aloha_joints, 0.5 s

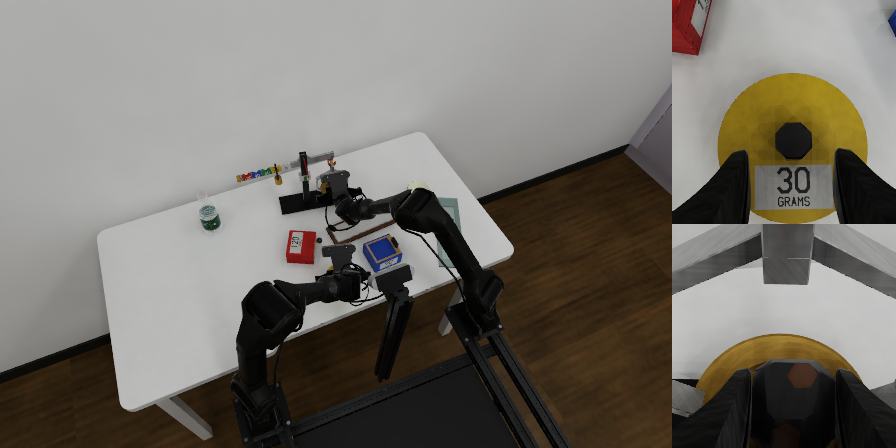R joints 31 137 -87 75 -36 -52, 557 -130 57, 86 -16 -49, -18 -98 1, 33. L joints -67 102 -54 57 35 -96, 231 -10 96, 56 -17 -81, -30 -95 0, 35. Camera -316 243 1181, 53 -23 -81, -40 -92 0
[-1.162, 1.786, -0.942, 0.994, 0.618, -1.679, 0.37, 0.548, 2.387, -1.520, 1.311, -0.633, -0.904, 0.34]

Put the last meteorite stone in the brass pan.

[-1.162, 1.786, -0.942, 0.994, 0.618, -1.679, 0.38, 0.549, 2.409, -1.542, 1.268, -0.637, -0.862, 0.23]
